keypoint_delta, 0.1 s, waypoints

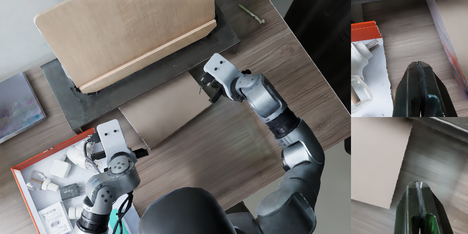R 97 927 318, -46 82 34, 63 3 78, 0. L -139 925 175, -20 78 59, 95 0 33, 0. Camera 975, 0 97 25, 100 0 0

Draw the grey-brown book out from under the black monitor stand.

R495497506498498504498498504 L504498510500496504500496504
